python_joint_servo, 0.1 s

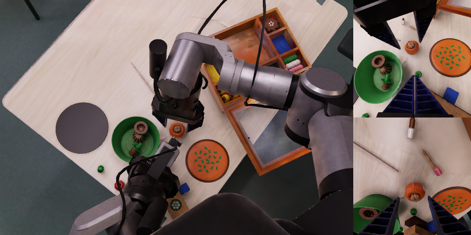R joints -52 -41 46 -79 -68 85 -4, 366 -162 39, -9 10 -99, -73 -69 -1, 55. L joints -53 34 -79 -115 15 57 51, 306 -89 72, 39 -55 -74, -88 -45 -13, 3. Camera 136 -16 1105, 23 -14 -96, -54 -84 0
right.servo_j([-0.900, -0.709, 0.799, -1.387, -1.187, 1.490, -0.068])
right.gripper.move(0.055)
left.servo_j([-0.921, 0.592, -1.372, -2.012, 0.270, 1.000, 0.894])
left.gripper.move(0.003)

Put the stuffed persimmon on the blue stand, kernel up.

right.servo_j([-0.894, -0.699, 0.806, -1.367, -1.180, 1.478, -0.077])
